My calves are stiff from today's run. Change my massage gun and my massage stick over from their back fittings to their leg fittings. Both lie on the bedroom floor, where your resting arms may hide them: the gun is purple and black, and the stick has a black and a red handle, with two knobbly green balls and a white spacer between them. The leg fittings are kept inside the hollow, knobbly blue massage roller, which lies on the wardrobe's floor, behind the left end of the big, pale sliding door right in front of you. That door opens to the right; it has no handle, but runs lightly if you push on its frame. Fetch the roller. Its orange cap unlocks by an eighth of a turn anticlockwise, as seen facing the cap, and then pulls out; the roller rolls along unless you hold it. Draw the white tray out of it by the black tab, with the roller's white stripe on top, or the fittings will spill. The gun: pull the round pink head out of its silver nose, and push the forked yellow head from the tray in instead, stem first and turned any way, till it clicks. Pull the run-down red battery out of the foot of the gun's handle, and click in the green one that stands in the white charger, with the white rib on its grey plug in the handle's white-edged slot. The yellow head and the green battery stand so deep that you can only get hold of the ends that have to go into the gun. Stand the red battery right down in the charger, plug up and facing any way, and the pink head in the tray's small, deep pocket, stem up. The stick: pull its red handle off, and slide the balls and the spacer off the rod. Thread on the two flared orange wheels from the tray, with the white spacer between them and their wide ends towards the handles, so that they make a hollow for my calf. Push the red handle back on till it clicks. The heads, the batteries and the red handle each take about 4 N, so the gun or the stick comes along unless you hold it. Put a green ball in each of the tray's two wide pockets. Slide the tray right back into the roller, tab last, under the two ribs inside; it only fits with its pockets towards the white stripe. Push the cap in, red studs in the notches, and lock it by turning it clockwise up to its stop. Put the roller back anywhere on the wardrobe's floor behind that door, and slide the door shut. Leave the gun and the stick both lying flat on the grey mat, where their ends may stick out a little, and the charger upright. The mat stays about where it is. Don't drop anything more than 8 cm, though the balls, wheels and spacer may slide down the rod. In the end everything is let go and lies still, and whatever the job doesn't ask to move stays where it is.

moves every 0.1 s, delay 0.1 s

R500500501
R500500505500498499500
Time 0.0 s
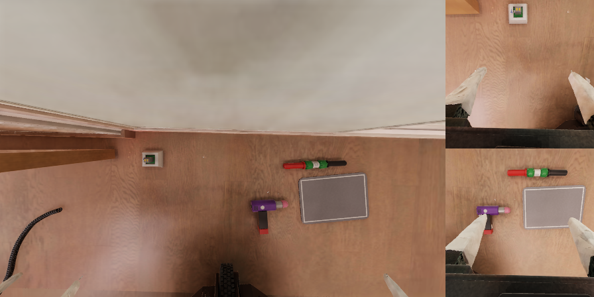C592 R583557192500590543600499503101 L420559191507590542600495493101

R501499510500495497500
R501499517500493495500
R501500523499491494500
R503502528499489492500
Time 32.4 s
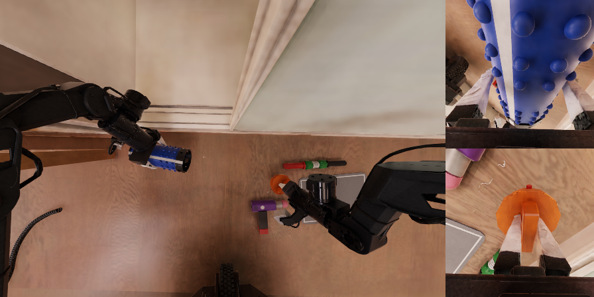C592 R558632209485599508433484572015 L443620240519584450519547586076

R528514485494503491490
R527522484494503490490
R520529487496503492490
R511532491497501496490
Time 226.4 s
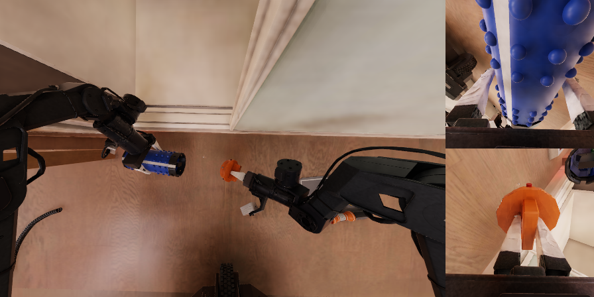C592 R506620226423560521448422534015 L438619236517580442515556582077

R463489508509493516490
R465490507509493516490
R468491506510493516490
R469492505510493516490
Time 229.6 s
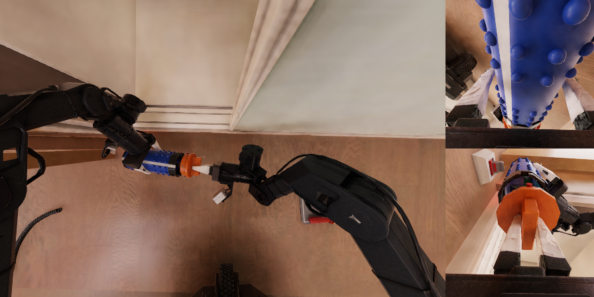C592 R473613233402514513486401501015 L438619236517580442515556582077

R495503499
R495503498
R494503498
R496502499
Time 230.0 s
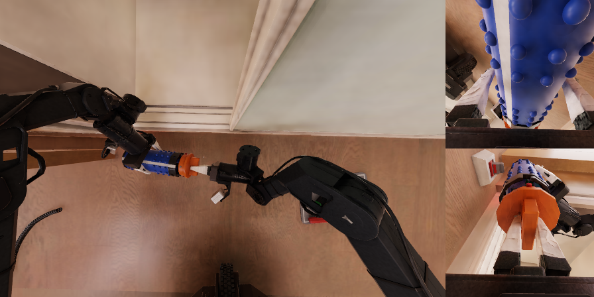C592 R471614232402513513487401501015 L438619236517580442515556582077

R498502500
hold
hold
hold
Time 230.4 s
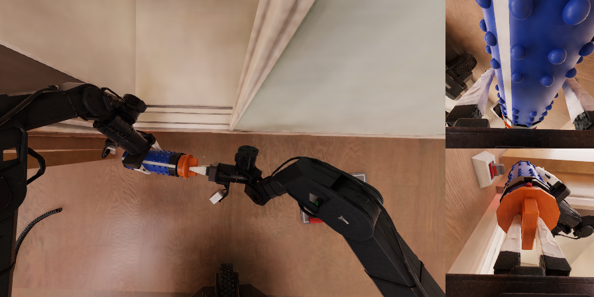C592 R471614232402513513487401501015 L438619236517580442515556582077

hold
R497501502499501500490
R492502502499501499490
R489502501
R489500500
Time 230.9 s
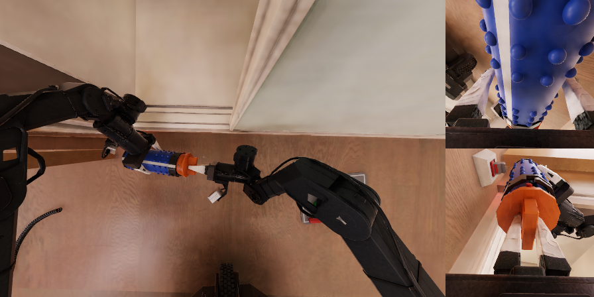C592 R469615233402514514486401501015 L438619236517580442515556582077

R491500500
R495500501
R495500501 L503499499
R494499501 L503499499
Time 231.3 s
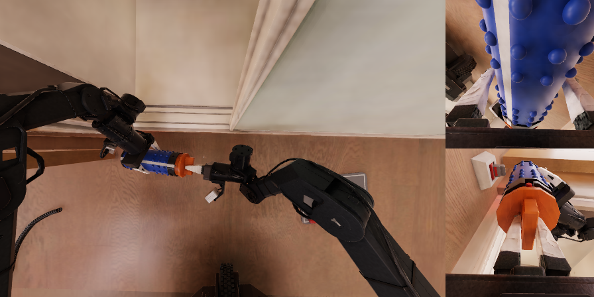C592 R467616233402514513486401502015 L437619236516580443515555582077

R492499500 L503499499
R492500500
R495501500 L498500500
R498500500
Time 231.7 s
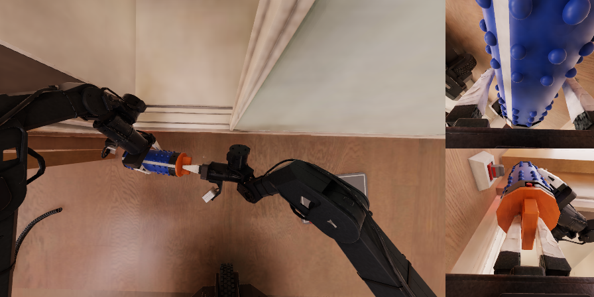C592 R465616233402513513487401502015 L438619236517580443515555582077

hold
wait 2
R499500500492501501490
R499499500485503502490
R499499500482503502490
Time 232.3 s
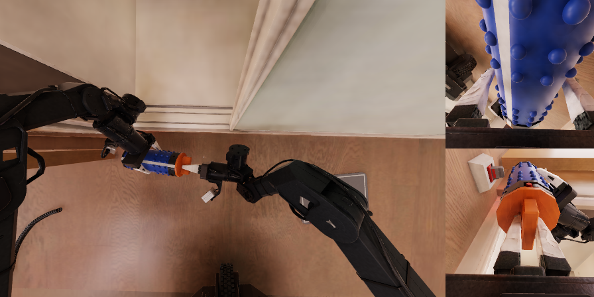C592 R464616233402513513488401509015 L438619236517580443515555582077

R500500500482503502490
R500500500482503502490
R500501500483503502490
R500501501483503502490
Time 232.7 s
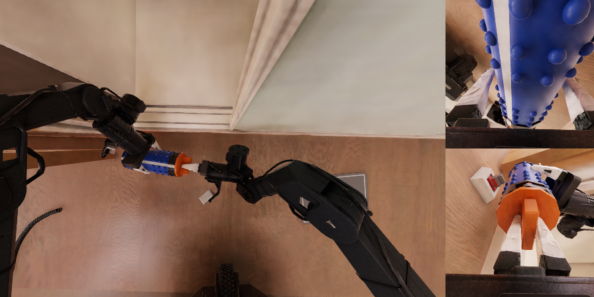C592 R464615233402513513492407535015 L438619236517580443516555582077

R501500500482502502490
R501501500483502502490
R501501501484503502490
R501501500486502501490
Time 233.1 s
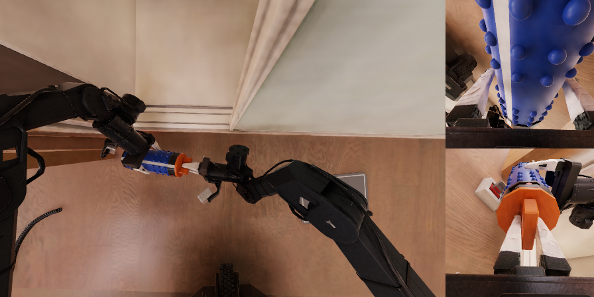C592 R464615233402513513497418557015 L438619236517580442516555582077

R501501500487502501490
R501501501488502501490
R501501501490502501490
R501501500490502501490
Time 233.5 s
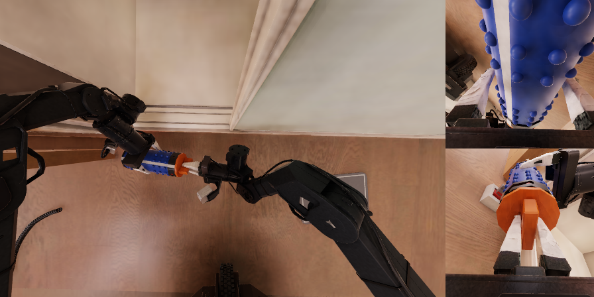C592 R464615233402513514500429570015 L438619236517580442516555582077

R501501500490501501490
R501501500493501500528
R501501501497501500528
R501501500499500500522
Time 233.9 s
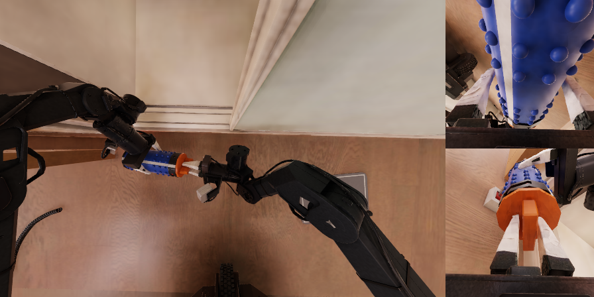C592 R464616232402513514502436577028 L439619236518580442516555582076

R501501500499500500505 L494501500
L495501500
L496500501
L497500500
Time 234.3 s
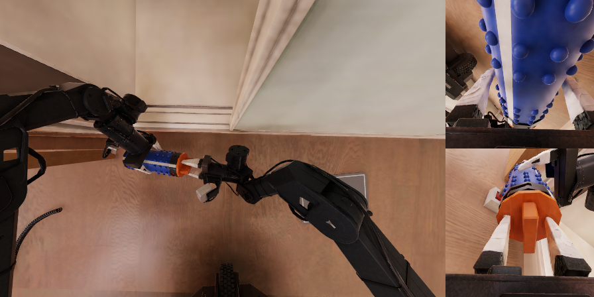C592 R464615232402513514502437577041 L439619236518580443516555582076

hold
hold
R510499499
R518498498
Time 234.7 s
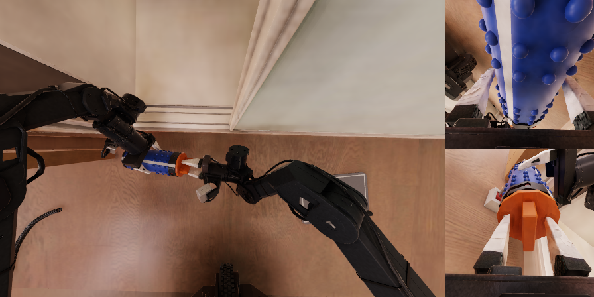C592 R464615232402513513502437577041 L438619236517580443516555582076

R521499497
R515499502
R511497501
R510497500
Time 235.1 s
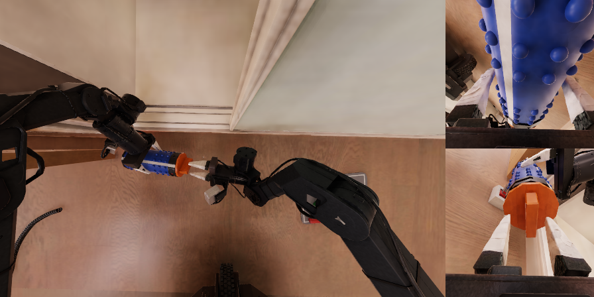C592 R470615231402514513502437578041 L438619236517580443516555582076

R511498500
R510499501
R508499501
R507499501
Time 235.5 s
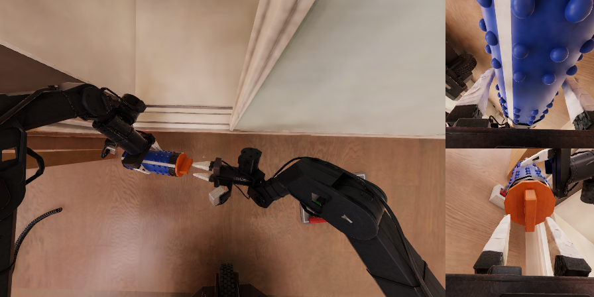C592 R473615230402514513502437578041 L438619236517580443516555582076

R507499501
R508499501
R506499501
R504499501
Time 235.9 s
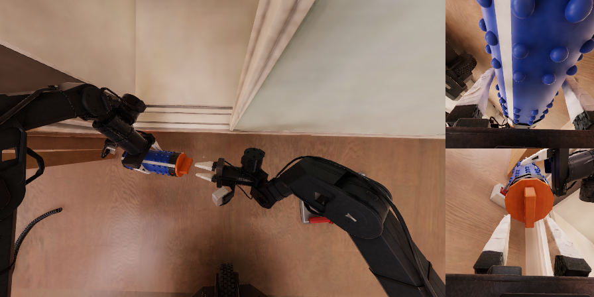C592 R476615230402514513502437578041 L438619236517580443516555582076

R502499501
hold
R501499502
hold
hold
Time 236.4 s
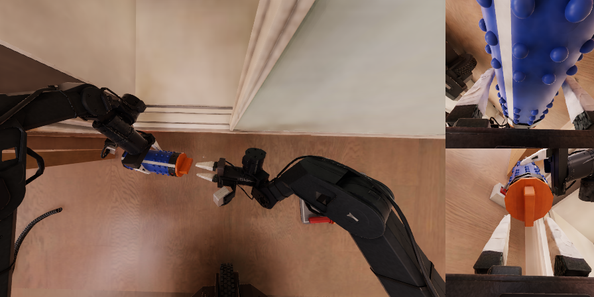C592 R476614230402514513502437578041 L438619236517580443516555582076

hold
hold
hold
R514503504500501498540 L500500501501505499490
R529506507500502496540 L500500501503510499490
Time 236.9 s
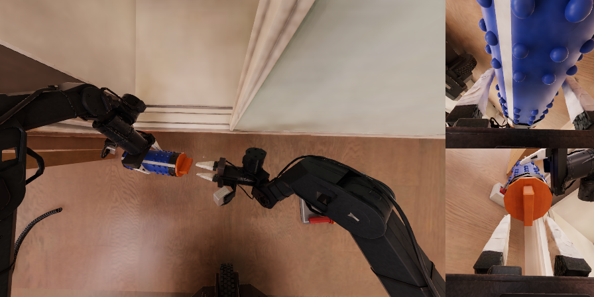C592 R477614230402514513502437578048 L438619236517580443516555582076

R539509511500502494540 L502500500503513499490
R526505509500502496528 L504499501502508499490
R525503508500502497516 L503499501502508499490
R529504507500502497506 L501499501503511499490
